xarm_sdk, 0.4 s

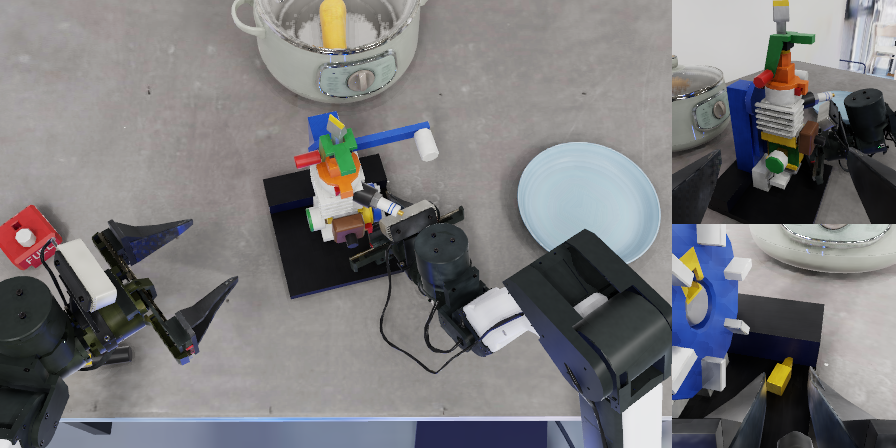R 416 -67 20, 84 39 -37, 42 -91 -1, 24. L 264 137 221, 60 -79 -13, -80 -60 1, 80. Camera 2 6 878, 41 -1 -91, -2 -100 0
right.set_servo_cartesian([415.5, -67.0, 19.9, -178.9, -68.4, 23.7])
right.set_gripper_position(236)
left.set_servo_cartesian([264.0, 136.6, 220.9, 174.6, -82.6, -47.5])
left.set_gripper_position(768)

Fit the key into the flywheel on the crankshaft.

right.set_servo_cartesian([413.0, -68.4, 19.1, -179.4, -67.7, 24.2])
right.set_gripper_position(158)
left.set_servo_cartesian([264.0, 136.6, 220.9, 174.1, -82.5, -47.1])
